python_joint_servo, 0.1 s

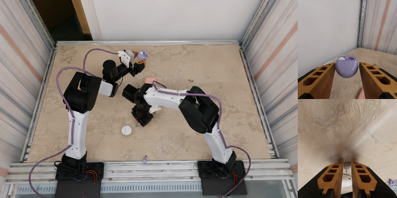R joints 54 125 90 -53 -8 104, 228 45 13, -9 10 -99, -78 -63 0, 15. L joints -18 130 67 68 32 -5, 514 45 154, 64 -76 7, -77 -64 2, 49. Camera -177 17 950, 49 -1 -87, -2 -100 1
right.servo_j([0.936, 2.182, 1.576, -0.931, -0.142, 1.820])
right.gripper.move(0.015)
left.servo_j([-0.308, 2.277, 1.165, 1.189, 0.563, -0.088])
left.gripper.move(0.049)

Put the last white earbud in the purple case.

right.servo_j([0.916, 2.132, 1.639, -1.050, -0.132, 1.802])
right.gripper.move(0.012)
left.gripper.move(0.006)
